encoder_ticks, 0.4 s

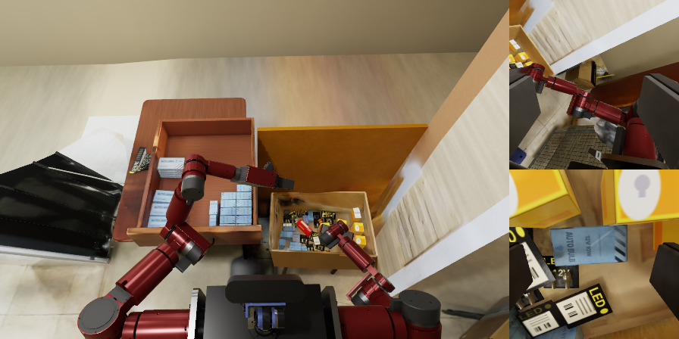R joints 130 -89 42 44 21 -69 -126, 458 -366 -300, 17 -6 -98, -34 -94 0, 78. L joints -159 -122 115 -84 -53 89 -50, 382 -71 380, -2 -91 -41, -49 -35 80, 65. Camera -87 16 1184, 55 0 -84, -2 -100 -1
3531,1032,2527,2543,2290,1266,611,78,240,655,3362,1093,1446,3063,1480,65

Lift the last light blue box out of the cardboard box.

3531,1024,2519,2505,2292,1306,597,73,239,654,3361,1095,1446,3062,1481,64
